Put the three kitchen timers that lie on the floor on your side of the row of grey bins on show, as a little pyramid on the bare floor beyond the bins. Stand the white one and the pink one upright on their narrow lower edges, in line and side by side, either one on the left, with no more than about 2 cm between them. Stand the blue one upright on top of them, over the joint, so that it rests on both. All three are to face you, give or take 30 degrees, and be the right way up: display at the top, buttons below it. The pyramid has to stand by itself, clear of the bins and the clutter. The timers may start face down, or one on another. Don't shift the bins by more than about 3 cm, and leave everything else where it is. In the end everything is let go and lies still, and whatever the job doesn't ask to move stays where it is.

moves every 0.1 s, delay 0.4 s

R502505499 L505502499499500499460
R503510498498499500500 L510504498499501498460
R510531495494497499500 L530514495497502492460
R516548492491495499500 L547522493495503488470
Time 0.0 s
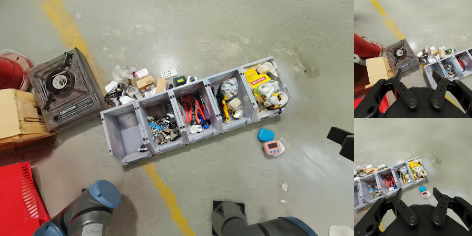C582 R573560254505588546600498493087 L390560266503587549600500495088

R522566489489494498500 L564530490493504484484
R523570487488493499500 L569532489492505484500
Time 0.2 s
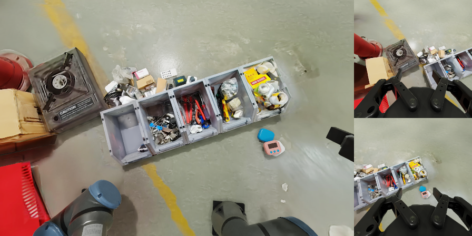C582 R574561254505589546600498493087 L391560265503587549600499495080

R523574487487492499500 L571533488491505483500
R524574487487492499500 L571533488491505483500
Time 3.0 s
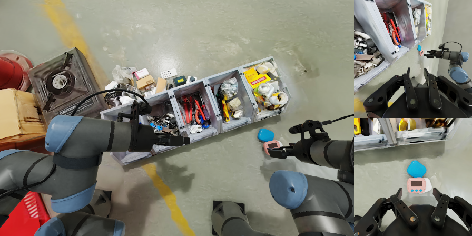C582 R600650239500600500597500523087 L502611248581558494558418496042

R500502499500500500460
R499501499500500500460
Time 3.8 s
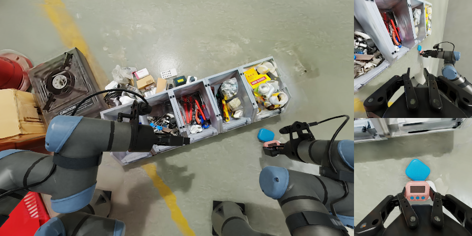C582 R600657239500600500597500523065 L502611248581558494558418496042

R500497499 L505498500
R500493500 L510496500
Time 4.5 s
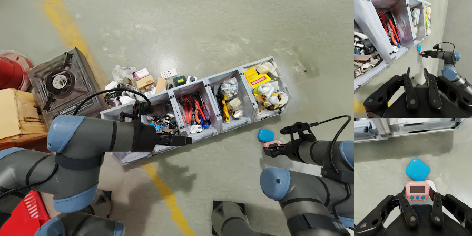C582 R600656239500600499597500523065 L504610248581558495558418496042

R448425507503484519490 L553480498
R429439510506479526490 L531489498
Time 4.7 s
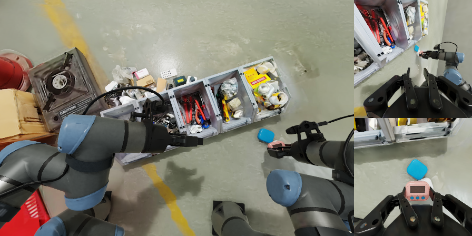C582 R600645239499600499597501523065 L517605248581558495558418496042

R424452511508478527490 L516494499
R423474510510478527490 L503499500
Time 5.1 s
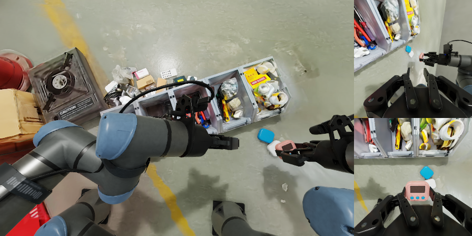C582 R583617241478597501590520540065 L538597247581558494558418496042

R464499505506491513490 L508506500
R486500502503496505490 L519514499
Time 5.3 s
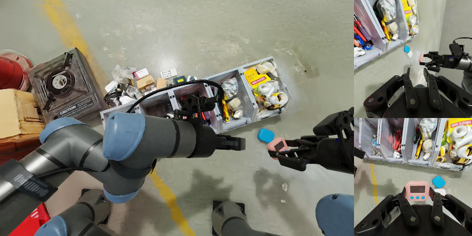C582 R572613242464593502581530550065 L538596247581558494558418496042

R493501500501498502490 L526519498
L531523497
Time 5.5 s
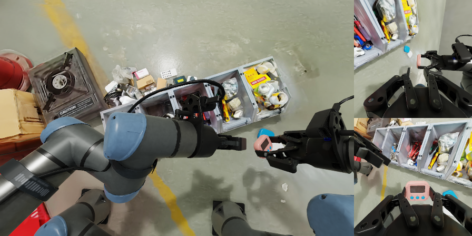C582 R557610244447584503566539564065 L539596247581558494558418496042

L531522497
L522516498
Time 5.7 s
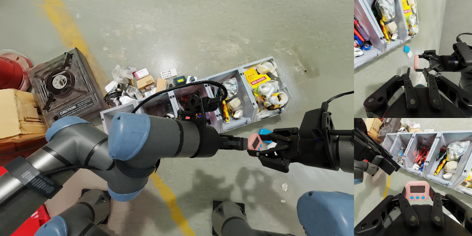C582 R553610245443582504562541567065 L541598247581558495558418496042

L513510499
L504504500500500499460
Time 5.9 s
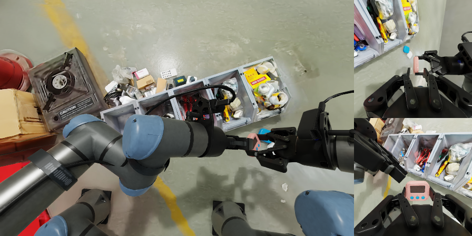C582 R553610245443582503562541567065 L547602247581558494558418496042

L503502500500500499460
L501500500500500500460
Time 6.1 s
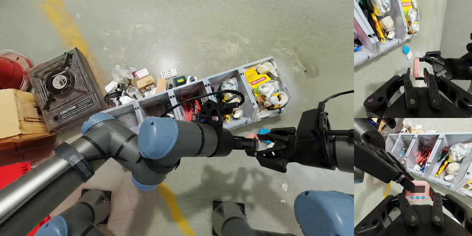C582 R553610245443582503562541567065 L552606246581558494558418496042

L500501499499500501474
L500500499500500500481
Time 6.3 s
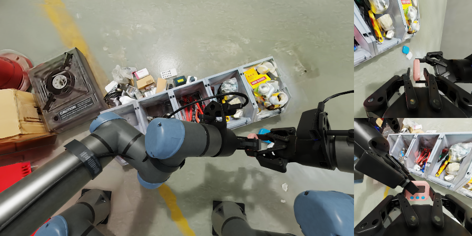C582 R553610245443582503562541567065 L553607246582558495557418496041

L500500499500500500481
L500499499500500500481
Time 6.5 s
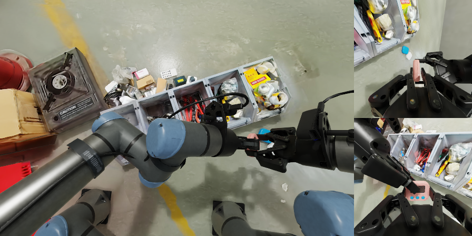C582 R553610245443582503562540567065 L553607246582557495557418496023

hold
hold
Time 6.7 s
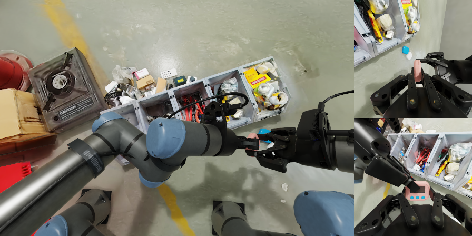C582 R553610245443582503562540567065 L553607246581558494558418497020

hold
hold
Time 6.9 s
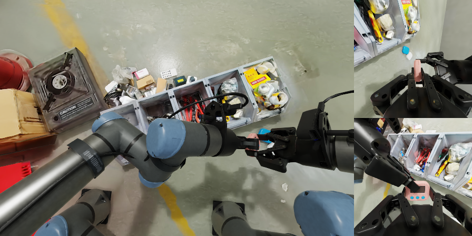C582 R553610245443582503562540567065 L553607246582558495557418496020

R500499500500500501519
R500499500500500501519
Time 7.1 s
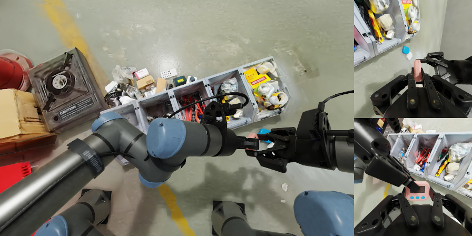C582 R553610245443582503562540567065 L553607246581558495558418497020

R502496500500500501519
R505494500500500500515
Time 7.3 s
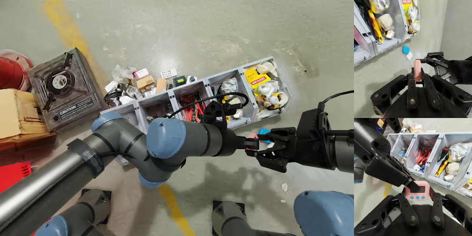C582 R553610245443582503562540567065 L553607246581558495558418497020

R513482500 L499500502501500499490
R520472499 L498500504502501500490
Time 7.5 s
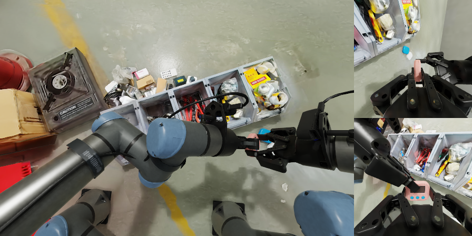C582 R553610245443582503562541567066 L553607246581558495558418497020

R525481499500501497500 L492501523507505500490
R526498498499501494500 L487502539512509501490
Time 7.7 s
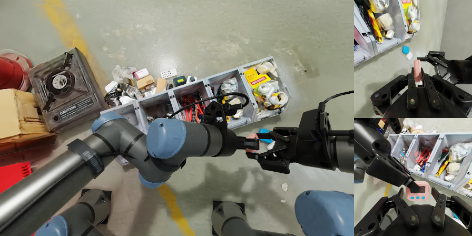C582 R553610245442582503562541567082 L553607246581558494558418497020

R536525495498502488500 L480500561518513501490
R547540494498503484500 L477501568521515502490
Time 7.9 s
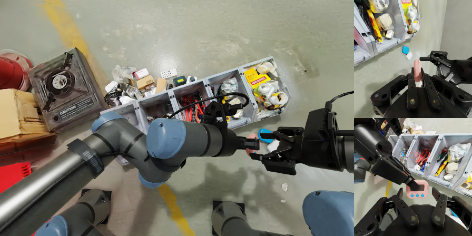C582 R556606244442582503562541567083 L553607246582557495557418496020

R555553492497503480500 L475501575523517502490
R557554492497503479500 L475502574523517501490
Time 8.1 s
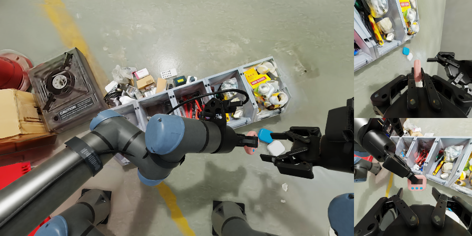C582 R561604244445583503564539566083 L551607253581558495557419487020

R558554492497504479500 L475502575522517501490
R559554491498504479500 L475502575522517501490
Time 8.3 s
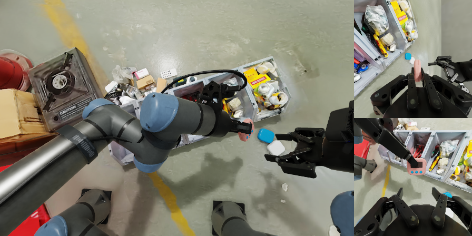C582 R569610243454589503568534565083 L547607265580560495556422471020

R557553492498504480500 L475502575522518502490
R555551492498503481500 L475502574522518502490
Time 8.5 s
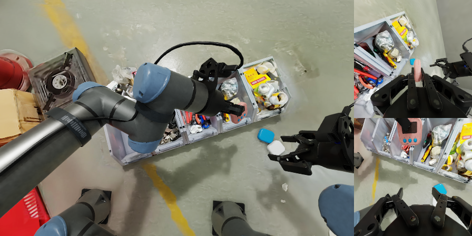C582 R580620242466594502573525563083 L542607279579561495553429453020

R540537494498503486500 L474502574521518502490
R527525495499502490500 L474503574521518502490
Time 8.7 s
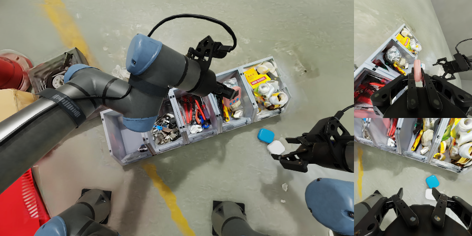C582 R591630240479598502578516561083 L538607293578563495547437438020

R511510498499501496500 L474503575521519502490
R505505499 L475503575521519502490
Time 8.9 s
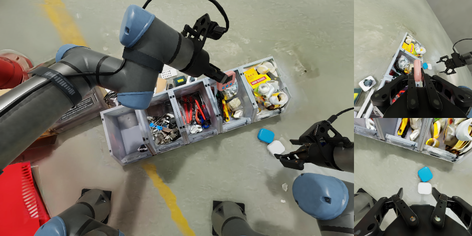C582 R601640239492600501580506559083 L533607307576564495540447425020

L475505575521519502490
L475507574521519502490
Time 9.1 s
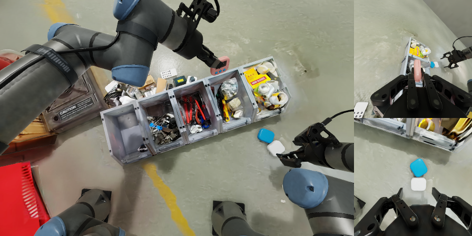C582 R606645238499600500581501558083 L528607320575566495531459414020

L477525566518518501490
L479542558515516501490
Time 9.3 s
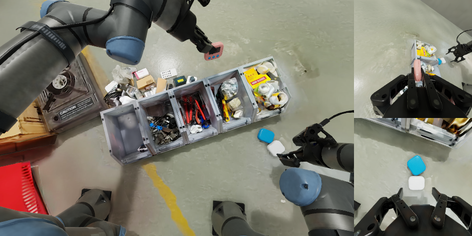C582 R607646238500600500582500558083 L524607334574568495520472406020

L487564535509509501490
L493573519505504501490
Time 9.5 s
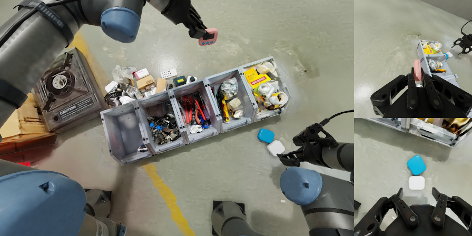C582 R607646238500600500582500558083 L519608348572569496508485401020

L498577504
L498574502
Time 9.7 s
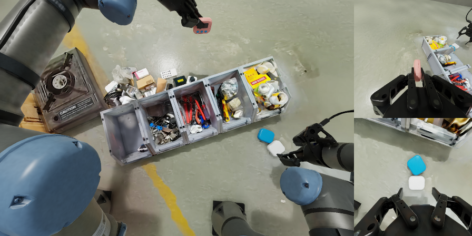C582 R607646238500600500582500558083 L516612356571570495500493400020

L498552500
L499533500
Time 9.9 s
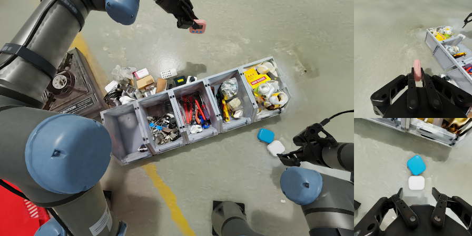C582 R608646238500600500582500558083 L514627363571571496494500400020

L499514500
L499509500
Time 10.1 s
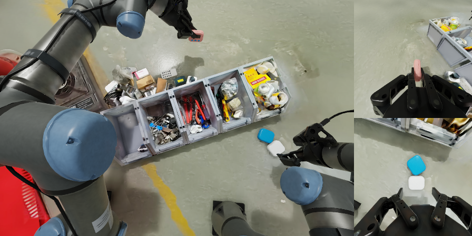C582 R608646238500600500582500558083 L514637363571571496494500400020

L499504499
L499503500
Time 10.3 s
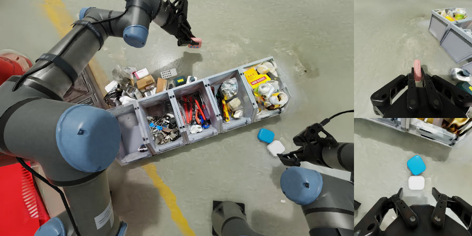C582 R608646238500600500582500558083 L514645363571571496494500400020

L499502500
hold
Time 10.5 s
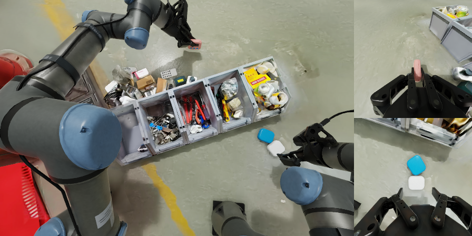C582 R608646238500600500582500558083 L514647364571571496494500400020

L499502500
L499502500
